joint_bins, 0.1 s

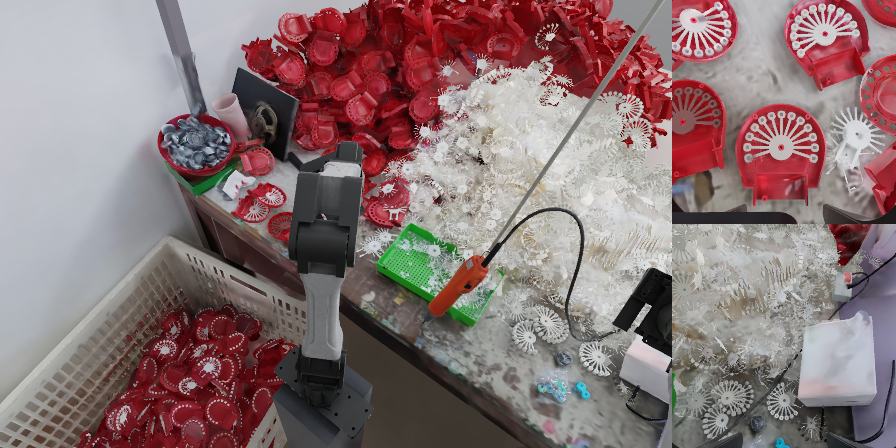R joints 1 74 71 -41 -1 -1, 340 -196 658, 72 2 -69, 3 -100 0, 74. L joints 31 104 68 -30 -16 -35, 313 416 474, 18 43 -89, 93 -36 1, 66. Camera -202 7 1302, 49 39 -78, 62 -78 0

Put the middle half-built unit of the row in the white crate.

128 128 128 128 128 128 255 128 129 128 130 128 128 234
